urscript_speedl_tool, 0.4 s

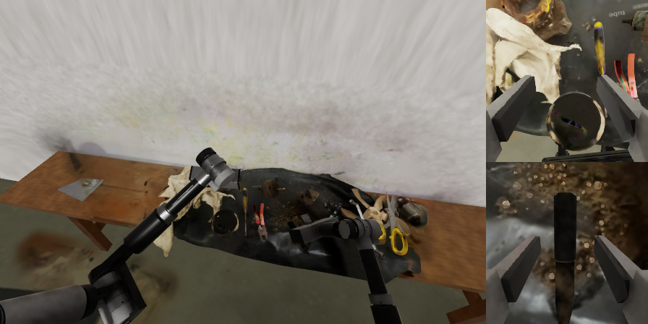R 228 755 423, -16 86 48, 95 0 32, 41. L -78 604 511, 4 90 43, 100 1 -9, 48. Base. Camera 804, 0 68 73, 100 0 0

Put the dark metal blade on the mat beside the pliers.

speedl(in_tool([0.000, -0.002, 0.024, 0.00, 0.00, 0.00]), a=5) # right
rq_move(135) # right
speedl(in_tool([0.000, 0.000, 0.000, 0.00, 0.00, 0.00]), a=5) # left
rq_move(109) # left
set_base([0.000, 0.000, 0.000])
